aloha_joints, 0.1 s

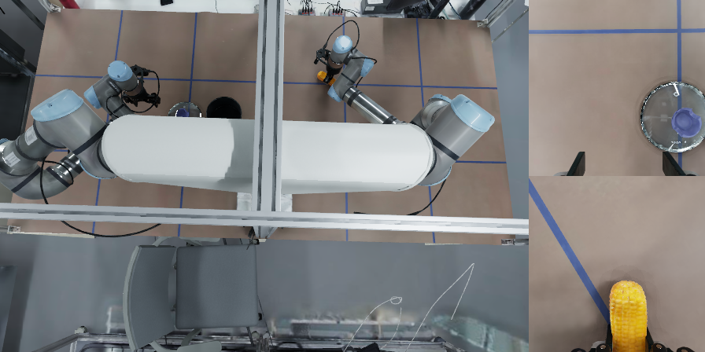R joints 49 -56 72 -73 122 -9, 611 -319 21, 0 0 -100, 86 -51 0, 35. L joints -56 -79 -119 -104 -126 -45, 385 544 169, 0 0 -100, -1 -100 0, 87. Camera -248 11 1616, 21 -1 -98, 2 -100 1
[-0.973, -1.372, -2.079, -1.810, -2.200, -0.778, 0.99, 0.860, -0.976, 1.255, -1.275, 2.132, -0.153, 0.39]

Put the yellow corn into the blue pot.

[-0.973, -1.372, -2.079, -1.810, -2.200, -0.778, 0.99, 0.861, -0.980, 1.258, -1.275, 2.132, -0.154, 0.00]
